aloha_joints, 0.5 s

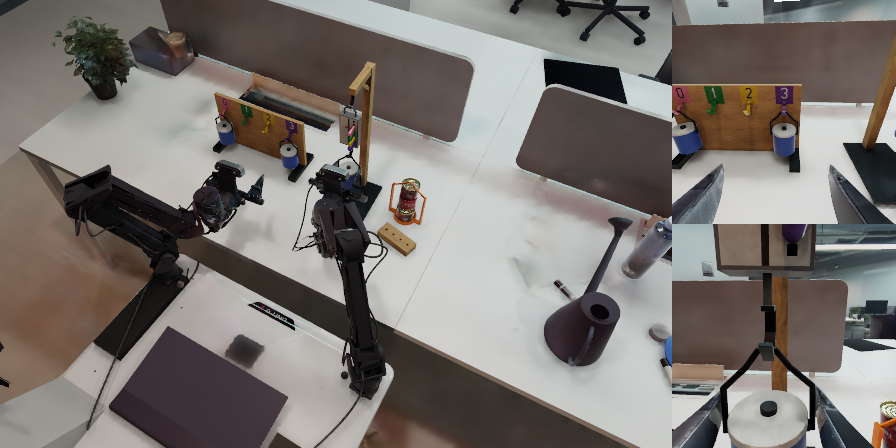R joints 46 128 62 87 38 -14, 455 -3 180, 97 9 24, 9 -100 1, 65. L joints -41 61 8 55 -47 3, 295 217 190, 100 9 -2, 9 -100 -1, 74. Camera -399 -448 1189, 53 30 -80, 49 -87 0
[-0.718, 1.068, 0.143, 0.968, -0.823, 0.051, 0.85, 0.802, 2.240, 1.076, 1.517, 0.664, -0.236, 0.74]

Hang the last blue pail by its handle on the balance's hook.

[-0.718, 1.068, 0.143, 0.968, -0.823, 0.051, 0.84, 0.798, 2.246, 1.073, 1.508, 0.670, -0.227, 0.28]
